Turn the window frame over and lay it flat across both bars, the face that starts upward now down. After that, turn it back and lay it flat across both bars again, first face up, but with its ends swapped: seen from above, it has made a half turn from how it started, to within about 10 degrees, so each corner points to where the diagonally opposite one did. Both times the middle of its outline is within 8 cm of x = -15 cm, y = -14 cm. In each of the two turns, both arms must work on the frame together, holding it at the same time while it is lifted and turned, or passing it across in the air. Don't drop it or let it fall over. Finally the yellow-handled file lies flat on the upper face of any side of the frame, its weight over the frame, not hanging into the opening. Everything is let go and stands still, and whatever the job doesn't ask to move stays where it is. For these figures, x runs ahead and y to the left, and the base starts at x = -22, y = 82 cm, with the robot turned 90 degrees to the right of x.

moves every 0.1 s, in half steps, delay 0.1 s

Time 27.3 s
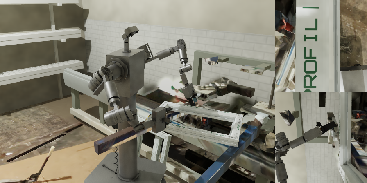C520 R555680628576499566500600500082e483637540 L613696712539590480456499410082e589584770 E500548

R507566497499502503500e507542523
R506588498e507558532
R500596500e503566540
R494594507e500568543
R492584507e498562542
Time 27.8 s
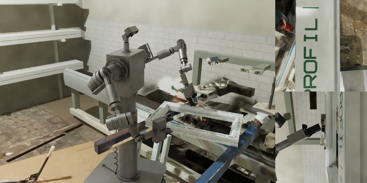C520 R556700627576501565500600500082e484648546 L613696712539590480456499410082e589585770 E500548

R489564509e495550536
R490538508e496530523
R497514503e500512511
hold
hold
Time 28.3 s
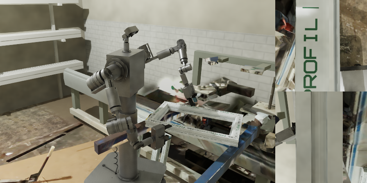C520 R554712629576501565499600500082e484657553 L613696712539590480456499410082e589585769 E500548

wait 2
R509498507 L504512498
R516498513 L509522494
R519498516 L510526494
R519496514 L509522496
R519498514 L507522497
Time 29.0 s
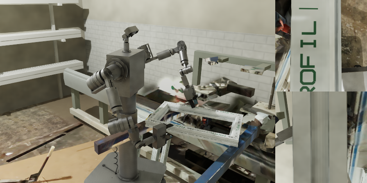C520 R557711631576501565499600500082e486658555 L615700711539590480456499410082e590588768 E500548

R519500516 L509524494
R520498518 L509526494
R517498515 L507522497
R517500515 L507522497
R520500518e522500523 L509524496
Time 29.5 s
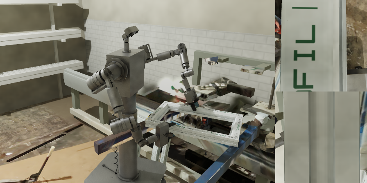C520 R562711635576501565499600500082e489658558 L617706710539590480456499410082e590593766 E500548

R520500518e522500523 L509526496
R521498520 L511526495
R520498518 L510526494
R513500510 L505516496
R510500509 L504512498
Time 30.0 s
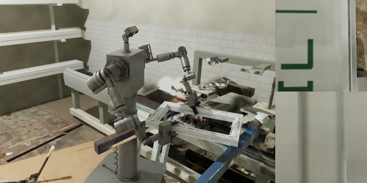C520 R568711640576500565499600500082e493659563 L620712708539590480456499410082e591598763 E500548

R513500510 L506514498
R507500508502498499460 L502510499500500500460
R501500502501498497460 L500504500500500500460
R500502500500500500460 L500500500500500500460
R500502500500500500460 L500500500500500500460
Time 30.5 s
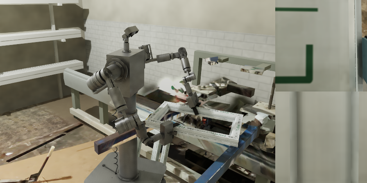C520 R570711641576500565500600500052e494659565 L621714708539590480456499410063e591600763 E500548

R500500500500500500460 L500500500500500500460
R500500500500500500460 L500500500500498500460
R501480497 L497484499
R500464496 L497466497
R500450483499496503490 L492456490499496503490
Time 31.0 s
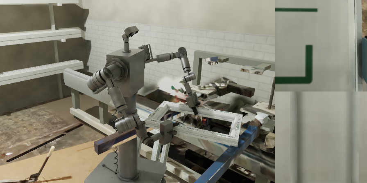C520 R569709641575500566499600501052e494657563 L620713709539590481457499410063e591599763 E500548

R503442471497494503490e513432452 L484450483500494504490
R504464479 L493470488
R503490492 L502492495
hold
hold
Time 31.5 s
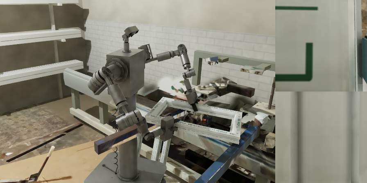C520 R569701638573503568496600501052e496647556 L618706707537591482460498408063e590593763 E500548

hold
R501474480499494503490 L488484487499496503490
R499452461497490508490 L476468478499492507490
R503460464495494504490 L480474478499494507490
R504476477498496501490 L490486485498496505490
R501480480499494503490 L488490487499496503490
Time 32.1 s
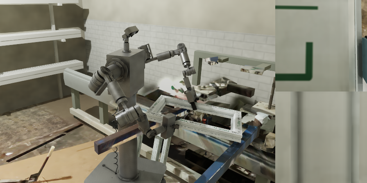C520 R569694632570506572491600500052e496638550 L614701703533593483465496406063e589591762 E500548

R501480480497496503490 L488488487499496503490
R502480480497496503490 L488488487500496504490
R501482480 L488490487499496503490
R501482480496496502490 L490492487497496503490
R502480480497494503490 L488492486498496505490
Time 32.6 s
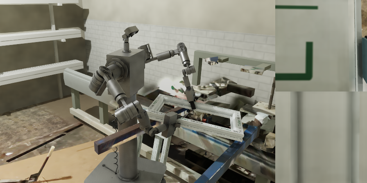C520 R569689627566510574488599498052e495630546 L611699700531594484469494405063e588590760 E500548

R502480480497496503490 L486492486498496505490
R501480480497496503490 L486492486497496503490
R502480480497496503490 L487492484497496503490
R501482482497496503490 L488492486500496504490
R501482482497496503490 L488492487498496505490
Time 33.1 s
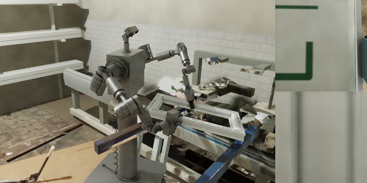C520 R569684622562514577483598496052e494622544 L607697697527595483474490404063e588590759 E500548

R502480480497496503490 L487494484497496503490
R501480480496494502490 L485494484498496505490
R501480480497494503490 L485492484496496506490
R502480480495496504490 L485494484497496503490
R501482480496496502490 L487494484497496503490
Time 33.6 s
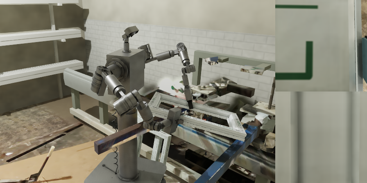C520 R569679617558519579478597493052e494614542 L603695693523596482479487403063e587590758 E500548

R501480482496496502490 L487494484496496506490
R501480482495496504490 L484496483496496506490
R501478480495494504490 L484496483496496506490
R502478480495494504490 L484496483496496506490
R503480481494496502490 L484496483495496504490
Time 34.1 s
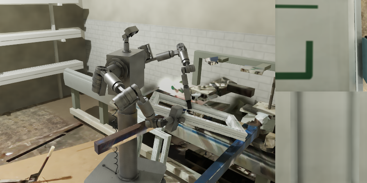C520 R569673612553524581474596489052e493606541 L598694689519596480484483403063e587590756 E500548

R501482482494496502490 L485496484497496503490
R500480483495496504490 L484496483496496506490
R501478482495496504490 L484496481494496507490
R501480482495494504490 L482498483496496506490
R501478482493494503490 L484498481496496506490
